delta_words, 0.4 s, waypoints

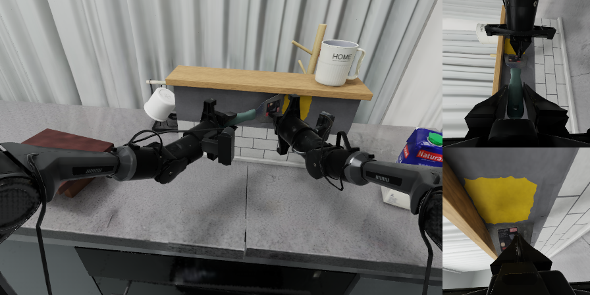R 154 312 598, -30 2 95, -2 100 -3, 0. L 30 302 540, 65 1 76, 3 100 -4, 27. Camera 503, 1 58 82, 100 -2 0

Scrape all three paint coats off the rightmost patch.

R left 17 up 1 away 7 ccw 1 tipright 1 L left 23 down 6 away 12 tipnear 1 ccw 3 tipleft 1 close 11
